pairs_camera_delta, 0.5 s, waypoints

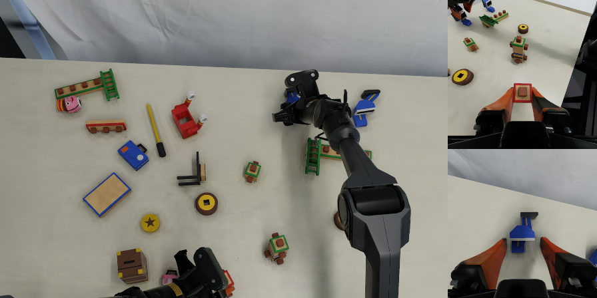R 186 -103 1112, -15 -15 98, 97 -23 11, 67. L -2 267 886, 62 2 78, 48 78 -41, 31. Camera 989, 0 -46 -89

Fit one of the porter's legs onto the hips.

R: position x=-3 y=-3 z=+11 rotation rx=+0.3 ry=-0.2 rz=-0.2 grip=+1 | L: position x=+0 y=+0 z=+0 grip=-31
